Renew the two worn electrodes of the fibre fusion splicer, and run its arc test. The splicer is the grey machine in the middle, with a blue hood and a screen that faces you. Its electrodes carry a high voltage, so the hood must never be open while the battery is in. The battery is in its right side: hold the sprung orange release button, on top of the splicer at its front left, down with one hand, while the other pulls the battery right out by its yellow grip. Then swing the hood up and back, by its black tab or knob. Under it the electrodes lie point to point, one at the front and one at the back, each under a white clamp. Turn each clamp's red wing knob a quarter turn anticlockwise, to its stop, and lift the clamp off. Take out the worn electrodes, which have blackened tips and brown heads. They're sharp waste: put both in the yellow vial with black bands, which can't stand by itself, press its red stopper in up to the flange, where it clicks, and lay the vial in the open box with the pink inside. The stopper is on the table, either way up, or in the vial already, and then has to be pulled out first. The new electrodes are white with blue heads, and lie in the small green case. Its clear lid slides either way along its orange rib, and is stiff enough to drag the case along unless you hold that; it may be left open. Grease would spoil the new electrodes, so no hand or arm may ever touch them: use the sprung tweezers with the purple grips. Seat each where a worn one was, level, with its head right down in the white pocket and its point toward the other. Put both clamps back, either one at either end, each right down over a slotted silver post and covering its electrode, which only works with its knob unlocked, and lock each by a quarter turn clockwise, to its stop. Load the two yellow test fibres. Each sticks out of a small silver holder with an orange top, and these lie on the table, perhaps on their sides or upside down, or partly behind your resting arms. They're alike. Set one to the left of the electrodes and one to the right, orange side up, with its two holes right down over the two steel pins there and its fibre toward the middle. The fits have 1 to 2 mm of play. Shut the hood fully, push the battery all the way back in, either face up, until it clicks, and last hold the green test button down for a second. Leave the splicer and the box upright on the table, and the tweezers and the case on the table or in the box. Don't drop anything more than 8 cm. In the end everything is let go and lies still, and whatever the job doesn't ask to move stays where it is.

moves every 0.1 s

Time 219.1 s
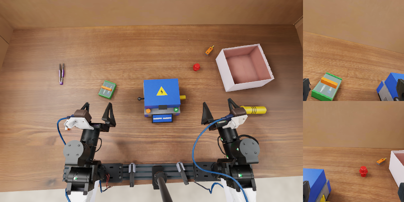C572 R559647299482503598598507517096 L451651297513508599595471489096

R493497508494489498500 L512489502492509504500
R487494516487478496500 L524478505485517508500
R478503519481463491460 L538475499480528515460
R468503517483450489460 L547477492481536520460
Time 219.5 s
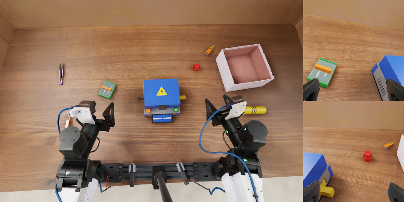C572 R560655306468528590595511531066 L456651297526535590595475482066

R463508514487442485482 L552487487482542525460
R463508514492439483500 L554489487485545528460
R469504518501439480500 L552490490489546530460
R475503525509440478500 L550491494492545532474
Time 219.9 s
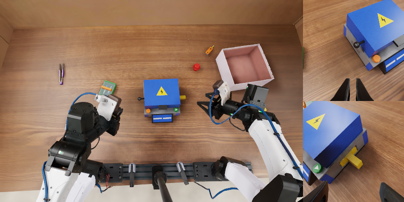C572 R550666308431558543565524572057 L473653291547569556582490444004

R478509529514439475500 L547493497496544534492
R482517530515440474500 L543495500499542536500
R489527527517446474500 L540496503504541537500
R495535523517452476500 L539498505507540537500
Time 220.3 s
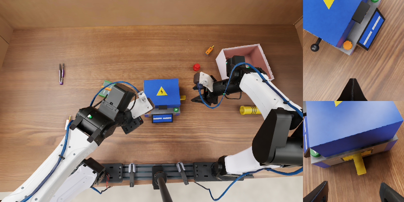C572 R543672314430572506523514596057 L486656287538589526552503415000

R500525514513468484500 L533503513511537533500
R502512510510482490500 L527511520513533530500
R503500507507491496500 L514515520511521520500
R500496508505495498500 L505516517508512511500
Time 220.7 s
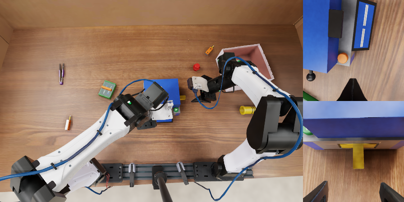C572 R544679315441580495498504600057 L496662290516596521513519403000

R498495508504497499500 L502506514507506504500
R498496507503498500500 L500503507504503502500
R497497505 L499504503502502502500
R498499503 L500503503
